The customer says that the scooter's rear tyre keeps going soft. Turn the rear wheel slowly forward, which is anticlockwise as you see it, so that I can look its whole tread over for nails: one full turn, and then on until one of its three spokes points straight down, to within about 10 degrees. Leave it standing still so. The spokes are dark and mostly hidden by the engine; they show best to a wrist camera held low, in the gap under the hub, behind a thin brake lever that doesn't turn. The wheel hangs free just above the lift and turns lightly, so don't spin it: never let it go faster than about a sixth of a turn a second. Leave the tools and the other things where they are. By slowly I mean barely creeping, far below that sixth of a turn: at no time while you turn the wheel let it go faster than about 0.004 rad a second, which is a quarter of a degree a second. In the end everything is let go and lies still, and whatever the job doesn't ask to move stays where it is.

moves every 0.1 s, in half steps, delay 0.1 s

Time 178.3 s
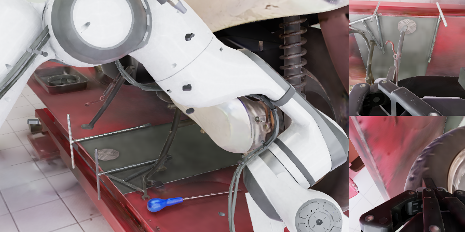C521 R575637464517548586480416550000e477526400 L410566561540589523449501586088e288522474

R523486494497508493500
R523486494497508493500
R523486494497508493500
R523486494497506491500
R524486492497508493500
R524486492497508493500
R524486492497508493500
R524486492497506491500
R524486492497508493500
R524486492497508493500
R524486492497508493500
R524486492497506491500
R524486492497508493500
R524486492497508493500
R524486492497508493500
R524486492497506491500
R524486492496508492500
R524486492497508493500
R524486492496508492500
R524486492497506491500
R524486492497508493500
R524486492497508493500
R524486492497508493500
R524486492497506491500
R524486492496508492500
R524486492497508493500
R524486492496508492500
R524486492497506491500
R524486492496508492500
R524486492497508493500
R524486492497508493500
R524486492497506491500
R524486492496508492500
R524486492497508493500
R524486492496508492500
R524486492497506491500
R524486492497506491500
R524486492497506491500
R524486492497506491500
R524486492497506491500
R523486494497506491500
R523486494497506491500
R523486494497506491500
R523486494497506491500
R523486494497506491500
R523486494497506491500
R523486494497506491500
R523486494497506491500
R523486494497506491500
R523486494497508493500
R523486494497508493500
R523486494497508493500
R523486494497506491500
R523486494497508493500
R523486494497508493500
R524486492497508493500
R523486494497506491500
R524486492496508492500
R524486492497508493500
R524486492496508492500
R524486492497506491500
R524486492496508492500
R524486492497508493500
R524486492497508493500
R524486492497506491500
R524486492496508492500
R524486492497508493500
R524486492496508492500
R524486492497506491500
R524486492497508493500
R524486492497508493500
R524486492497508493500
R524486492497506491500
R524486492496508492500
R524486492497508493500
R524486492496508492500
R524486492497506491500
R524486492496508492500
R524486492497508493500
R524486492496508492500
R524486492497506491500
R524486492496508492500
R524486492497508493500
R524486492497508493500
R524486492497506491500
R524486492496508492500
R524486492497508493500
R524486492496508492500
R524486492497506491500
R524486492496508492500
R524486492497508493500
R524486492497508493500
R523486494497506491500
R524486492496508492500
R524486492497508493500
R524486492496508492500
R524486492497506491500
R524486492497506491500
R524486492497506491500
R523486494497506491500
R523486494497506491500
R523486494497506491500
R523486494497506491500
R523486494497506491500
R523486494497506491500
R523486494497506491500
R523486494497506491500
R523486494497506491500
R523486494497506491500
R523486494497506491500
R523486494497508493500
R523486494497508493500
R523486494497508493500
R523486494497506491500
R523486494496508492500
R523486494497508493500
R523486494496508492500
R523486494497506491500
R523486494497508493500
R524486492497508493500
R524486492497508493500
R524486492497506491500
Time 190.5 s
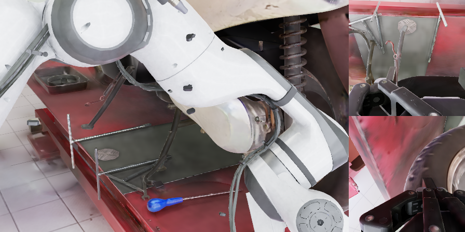C521 R575637464517548586480416550000e477525399 L410566561540589523449501586088e288522474

R524486492496508492500
R524486492497508493500
R524486492496508492500
R524486492497506491500
R524486492496508492500
R524486492497508493500
R524486492496508492500
R524486492497506491500
R524486492496508492500
R524486492497508493500
R524486492497508493500
R524486492497506491500
R524486492496506492500
R524486492497508493500
R523486494497508493500
R523486494497506491500
R523486494497508493500
R523486494497508493500
R523486494497508493500
R523486494497506491500
R524486492497508493500
R524486492497508493500
R524486492497508493500
R524486492497506491500
R524486492497508493500
R524486492497508493500
R524486492497508493500
R524486492497506491500
R524486492496508492500
R524486492497508493500
R524486492496508492500
R524486492497506491500
R524486492496508492500
R524486492497508493500
R524486492497508493500
R524486492497506491500
R524486492497506491500
R524486492497506491500
R524486492497506491500
R523486494497506491500
R523486494497506491500
R523486494497506491500
R523486494497506491500
R523486494497506491500
R523486494497506491500
R523486494497506491500
R523486494497506491500
R523486494497506491500
R523486494497506491500
R523486494497508493500
R523486494497508493500
R523486494496508492500
R523486494497506491500
R523486494496508492500
R524486492497508493500
R524486492497508493500
R524486492497506491500
R524486492496508492500
R524486492497508493500
R524486492496508492500
R524486492497506491500
R524486492496508492500
R524486492497508493500
R524486492497508493500
R524486492497506491500
R524486492496508492500
R524486492497508493500
R524486492496508492500
R524486492497506491500
R524486492496508492500
R524486492497508493500
R524486492497508493500
R524486492497506491500
R524486492496508492500
R524486492497508493500
R524486492496508492500
R524486492497506491500
R524486492496508492500
R524486492497508493500
R523486494496508492500
R524486492497506491500
R524486492496508492500
R524486492497508493500
R524486492497508493500
R524486492497506491500
R524486492496508492500
R524486492497508493500
R524486492496508492500
R524486492497506491500
R524486492496508492500
R524486492497508493500
R524486492496508492500
R524486492497506491500
R524486492496508492500
R524486492497508493500
R524486492497508493500
R523486494497506491500
R524486492497506491500
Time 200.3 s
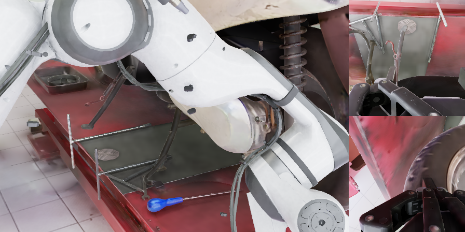C521 R575637463517548586480416550000e477525398 L410566561540589523449501586088e288522474

R524486492497506491500
R523486494497506491500
R523486494497506491500
R523486494497506491500
R523486494497506491500
R523486494497506491500
R523486494497506491500
R523486494497506491500
R523486494497506491500
R523486494497506491500
R523486494497506491500
R523486494497506491500
R523486494496508492500
R523486494497508493500
R523486494496508492500
R523486494497506491500
R524486492496508492500
R524486492497508493500
R524486492497508493500
R524486492497506491500
R524486492496508492500
R524486492497508493500
R524486492496508492500
R523486494497506491500
R524486492496508492500
R524486492497508493500
R524486492496508492500
R524486492497506491500
R524486492496508492500
R524486492497508493500
R524486492496508492500
R524486492497506491500
R524486492496508492500
R524486492497508493500
R524486492496508492500
R524486492497506491500
R524486492496508492500
R524486492497508493500
R523486494496508492500
R524486492497506491500
R524486492496508492500
R524486492497508493500
R524486492497508493500
R524486492497506491500
R524486492496506492500
R524486492497508493500
R523486494497508493500
R523486494497506491500
R523486494497508493500
R523486494497508493500
R523486494497508493500
R523486494497506491500
R523486494497508493500
R523486494497508493500
R524486492497508493500
R524486492497506491500
R524486492496508492500
R524486492497508493500
R524486492496508492500
R524486492497506491500
R524486492497506491500
R523486494497506491500
R523486494497506491500
R523486494497506491500
R523486494497506491500
R523486494497506491500
R523486494497506491500
R523486494497506491500
R523486494497506491500
R523486494497506491500
R523486494497506491500
R523486494497506491500
R523486494497506491500
R523486494497508493500
R523486494497508493500
R523486494497508493500
R523486494497506491500
R524486492496508492500
R524486492497508493500
R524486492496508492500
R524486492497506491500
R524486492496508492500
R524486492497508493500
R524486492496508492500
R523486494497506491500
R524486492496508492500
R524486492497508493500
R524486492496508492500
R524486492497506491500
R524486492496508492500
R524486492497508493500
R524486492496508492500
R524486492497506491500
R524486492496508492500
R524486492497508493500
R524486492496508492500
R524486492497506491500
R524486492496508492500
R524486492497508493500
R523486494496508492500
R524486492497506491500
R524486492496508492500
R524486492497508493500
R523486494497508493500
R524486492497506491500
R524486492496508492500
R523486494497508493500
R524486492496508492500
R524486492497506491500
R524486492496508492500
R523486494497508493500
R523486494496508492500
R523486494497506491500
R524486492496508492500
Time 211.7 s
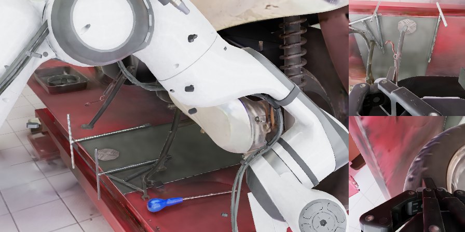C521 R576636463517548586480416550000e478525397 L410566561540589523449501586088e288522474

R524486492497508493500
R524486492496508492500
R524486492497506491500
R524486492496508492500
R524486492497508493500
R524486492496508492500
R524486492497506491500
R524486492497506491500
R523486494497506491500
R523486494497506491500
R523486494497506491500
R523486494497506491500
R523486494497506491500
R523486494497506491500
R523486494497506491500
R523486494497506491500
R523486494497506491500
R523486494497506491500
R523486494497506491500
R523486494497506491500
R523486494496508492500
R523486494497508493500
R523486494496508492500
R523486494497506491500
R523486494496508492500
R523486494497508493500
R524486492496508492500
R524486492497506491500
R524486492496508492500
R524486492497508493500
R523486494497508493500
R523486494497506491500
R523486494496508492500
R524486492497508493500
R524486492496508492500
R524486492497506491500
R524486492496508492500
R524486492497508493500
R524486492496508492500
R524486492497506491500
R524486492496508492500
R524486492497508493500
R524486492496508492500
R524486492497506491500
R524486492496508492500
R524486492497508493500
R523486494496508492500
R524486492497506491500
R524486492496508492500
R524486492497508493500
R524486492496508492500
R524486492497506491500
R524486492496508492500
R524486492497508493500
R523486494496508492500
R523486494497506491500
R524486492496508492500
R524486492497508493500
R524486492496508492500
R524486492497506491500
R524486492496506492500
R524486492497508493500
R523486494496508492500
R523486494497506491500
R523486494497508493500
R523486494497508493500
R523486494497508493500
R523486494497506491500
R523486494497506491500
R523486494497506491500
R523486494497506491500
R523486494497506491500
R523486494497506491500
R523486494497506491500
R523486494497506491500
R523486494497506491500
R523486494497506491500
R523486494497506491500
R523486494497506491500
R523486494497506491500
R523486494497506491500
R523486494496508492500
R523486494497508493500
R523486494496508492500
R523486494497506491500
R524486492496508492500
R524486492497508493500
R524486492496508492500
R524486492497506491500
R524486492496508492500
R524486492497508493500
R524486492496508492500
R524486492497506491500
R524486492496508492500
R524486492497508493500
R523486494496508492500
R523486494497506491500
R524486492496508492500
R524486492497508493500
R524486492496508492500
R524486492497506491500
R524486492496508492500
R524486492497508493500
R524486492496508492500
R524486492497506491500
R524486492496508492500
R524486492497508493500
R523486494496508492500
R524486492497506491500
R524486492496508492500
R524486492497508493500
R524486492496508492500
R524486492497506491500
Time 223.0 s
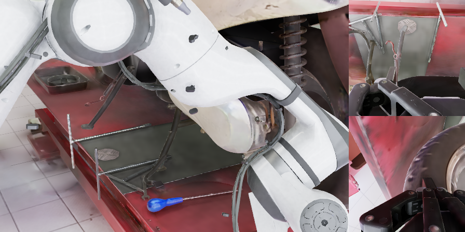C521 R576636462517548586480416550000e478524396 L410566561540589523449501586088e288522474

R524486492496508492500
R524486492497508493500
R523486494496508492500
R524486492497506491500
R524486492496508492500
R524486492497508493500
R524486492496508492500
R524486492497506491500
R524486492496508492500
R524486492497508493500
R524486492496508492500
R523486494497506491500
R524486492496508492500
R524486492497508493500
R524486492496508492500
R524486492497506491500
R524486492497506491500
R524486492497506491500
R523486494497506491500
R523486494497506491500
R523486494497506491500
R523486494497506491500
R523486494497506491500
R523486494497506491500
R523486494497506491500
R523486494497506491500
R523486494497506491500
R523486494497506491500
R523486494497506491500
R523486494496508492500
R523486494497508493500
R523486494496508492500
R523486494497506491500
R523486494496508492500
R523486494497508493500
R523486494496508492500
R523486494497506491500
R523486494496508492500
R524486492497508493500
R524486492496508492500
R524486492497506491500
R524486492496508492500
R524486492497508493500
R523486494496508492500
R523486494497506491500
R524486492496508492500
R524486492497508493500
R524486492496508492500
R524486492497506491500
R524486492496508492500
R524486492497508493500
R524486492496508492500
R524486492497506491500
R524486492496508492500
R524486492497508493500
R524486492496508492500
R524486492497506491500
R524486492496508492500
R524486492497508493500
R523486494496508492500
R524486492497506491500
R524486492496508492500
R524486492497508493500
R524486492496508492500
R524486492497506491500
R524486492496506492500
R524486492497508493500
R523486494496508492500
R523486494497506491500
R523486494496508492500
R523486494497508493500
R523486494496508492500
R523486494497506491500
R523486494496508492500
R523486494497508493500
R523486494496508492500
R523486494497506491500
R523486494497506491500
R523486494497506491500
R523486494497506491500
R523486494497506491500
R523486494497506491500
R523486494497506491500
R523486494497506491500
R523486494497506491500
R523486494497506491500
R523486494497506491500
R523486494497506491500
R523486494497506491500
R523486494497506491500
R523486494496508492500
R524486492497508493500
R524486492496508492500
R523486494497506491500
R524486492496508492500
R524486492497508493500
R524486492496508492500
R524486492497506491500
R524486492496508492500
R524486492497508493500
R524486492496508492500
R524486492497506491500
R524486492496508492500
R524486492497508493500
R524486492496508492500
R523486494497506491500
R524486492496508492500
R524486492497508493500
R524486492496508492500
R524486492497506491500
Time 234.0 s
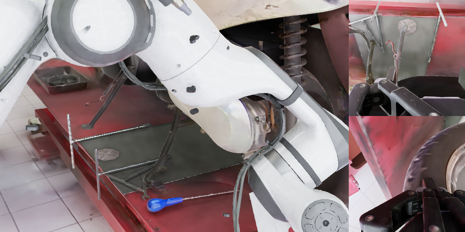C521 R576636462517547586480416550000e478524396 L410566561540589523449501586088e288522474

R524486492496508492500
R524486492497508493500
R524486492496508492500
R524486492497506491500
R524486492496508492500
R524486492497508493500
R524486492496508492500
R523486494497506491500
R524486492496508492500
R524486492497508493500
R524486492496508492500
R524486492497506491500
R524486492496508492500
R524486492497508493500
R524486492496508492500
R524486492497506491500
R524486492496508492500
R524486492497508493500
R524486492496508492500
R524486492497506491500
R524486492496508492500
R524486492497508493500
R524486492496508492500
R524486492497506491500
R524486492496508492500
R524486492497508493500
R523486494496508492500
R524486492495506489500
R524486492495506489500
R523486494497506491500
R523486494497506491500
R523486494497506491500
R523486494497506491500
R523486494497506491500
R523486494497506491500
R523486494497506491500
R523486494497506491500
R523486494497506491500
R523486494497506491500
R523486494497506491500
R523486494497506491500
R523486494496508492500
R523486494497508493500
R523486494496508492500
R523486494497506491500
R523486494496508492500
R523486494497508493500
R523486494496508492500
R523486494497506491500
R524486492496508492500
R524486492497508493500
R524486492496508492500
R524486492497506491500
R524486492496508492500
R524486492497508493500
R524486492496508492500
R524486492497506491500
R524486492496508492500
R524486492497508493500
R523486494496508492500
R523486494497506491500
R524486492496508492500
R524486492497508493500
R524486492496508492500
R524486492497506491500
R524486492496508492500
R524486492497508493500
R524486492496508492500
R524486492497506491500
R524486492496508492500
R524486492497508493500
R524486492496508492500
R524486492497506491500
R524486492496508492500
R524486492496508495500
R524486492496508492500
R524486492497506491500
R523486494496508492500
R523486494496508495500
R523486494496508492500
R523486494497506491500
R523486494496508492500
R523486494496508495500
R523486494496508492500
R524486492497506491500
R523486494496508492500
R523486494497508493500
R524486492496508492500
R524486492497506491500
R524486492497506491500
R524486492497506491500
R523486494497506491500
R523486494497506491500
R523486494497506491500
R523486494497506491500
R523486494497506491500
R523486494497506491500
R523486494497506491500
R523486494497506491500
R523486494497506491500
R523486494497506491500
R523486494497506491500
R523486494496508492500
R523486494496508495500
R523486494496508492500
R523486494497506491500
R523486494496508492500
R523486494496508495500
R523486494496508492500
R523486494497506491500
R523486494496508492500
R524486492496508495500
R523486494496508492500
R523486494497506491500
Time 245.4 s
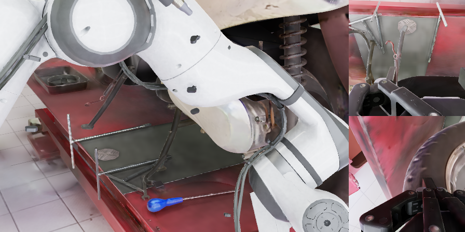C521 R577635461517547586480416550000e479524395 L410566561540589523449501586088e288522474

R523486494496508492500
R523486494497508493500
R523486494496508492500
R523486494497506491500
R524486492496508492500
R524486492497508493500
R524486492496508492500
R524486492497506491500
R524486492496508492500
R524486492497508493500
R524486492496508492500
R523486494497506491500
R524486492496508492500
R524486492496508495500
R524486492496508492500
R524486492497506491500
R523486494496508492500
R523486494496508495500
R523486494496508492500
R523486494497506491500
R523486494496508492500
R523486494496508495500
R523486494496508492500
R523486494497506491500
R523486494496508492500
R524486492497508493500
R524486492496508492500
R524486492497506491500
R524486492496508492500
R524486492496508495500
R524486492496508492500
R524486492497506491500
R523486494496508492500
R523486494496508495500
R523486494496508492500
R523486494497506491500
R523486494497506491500
R523486494497506491500
R523486494497506491500
R523486494497506491500
R523486494497506491500
R523486494497506491500
R523486494497506491500
R523486494497506491500
R523486494497506491500
R523486494497506491500
R523486494497506491500
R523486494497506491500
R523486494497506491500
R523486494496508492500
R524486492496508495500
R524486492496508492500
R523486494497506491500
R523486494496508492500
R523486494496508495500
R523486494496508492500
R523486494497506491500
R523486494497508493500
R523486494496508495500
R523486494496508492500
R523486494497506491500
R523486494496508492500
R524486492496508495500
R524486492496508492500
R524486492497506491500
R523486494497508493500
R523486494496508495500
R523486494496508492500
R523486494497506491500
R523486494496508492500
R523486494496508495500
R523486494496508492500
R523486494497506491500
R524486492497508493500
R524486492496508495500
R524486492496508492500
R524486492497506491500
R523486494496508492500
R523486494496508495500
R523486494496508492500
R523486494497506491500
R523486494497508493500
R523486494496508495500
R523486494496508492500
R523486494497506491500
R524486492496508492500
R524486492496508495500
R524486492496508492500
R524486492497506491500
R523486494497508493500
R523486494496508495500
R523486494496508492500
R523486494497506491500
R523486494496508492500
R523486494496508495500
R524486492496508492500
R524486492497506491500
R524486492497506491500
R524486492497506491500
R523486494497506491500
R523486494497506491500
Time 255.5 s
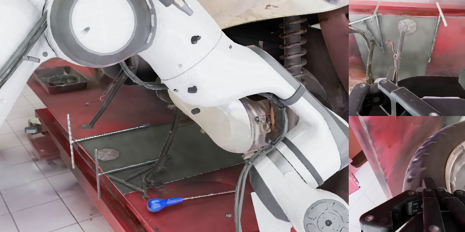C521 R577635461517547586480416550000e479524394 L410566561540589523449501586088e288522474

R523486494497506491500
R523486494497506491500
R523486494497506491500
R523486494497506491500
R523486494497506491500
R523486494497506491500
R523486494497506491500
R523486494497506491500
R523486494497506491500
R523486494496508492500
R523486494496508495500
R523486494496508492500
R523486494497506491500
R523486494496508492500
R523486494496508495500
R523486494496508492500
R523486494497506491500
R523486494497508493500
R524486492496508495500
R524486492496508492500
R523486494497506491500
R523486494496508492500
R523486494496508495500
R523486494496508492500
R523486494497506491500
R523486494496508492500
R523486494496508495500
R524486492496508492500
R523486494497506491500
R524486492497508493500
R524486492496508495500
R524486492496508492500
R523486494496506492500
R523486494496508492500
R523486494496508495500
R523486494497508493500
R523486494496506492500
R523486494497508493500
R523486494496508495500
R523486494497508493500
R523486494496506492500
R523486494496508492500
R523486494496508495500
R523486494497508493500
R523486494496506492500
R523486494497508493500
R523486494496508495500
R523486494497508493500
R523486494496506492500
R523486494497508493500
R523486494496508495500
R523486494497508493500
R523486494496506492500
R523486494497508493500
R523486494496508495500
R523486494497508493500
R523486494496506492500
R523486494496506492500
R523486494496506492500
R523486494496508492500
R523486494496508492500
